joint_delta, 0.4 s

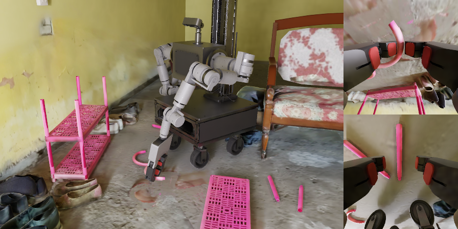R joints -104 94 -98 -112 7 125 -60, -225 -513 96, -1 1 -100, -94 34 2, 106. L joints -14 84 78 -83 0 -16 64, 463 192 71, 11 -22 -97, 89 46 -1, 3. Camera 1239 1547 1042, -52 -78 -34, -83 56 0

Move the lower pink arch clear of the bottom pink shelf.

R502500499503500500500500 L509522465474570507534497
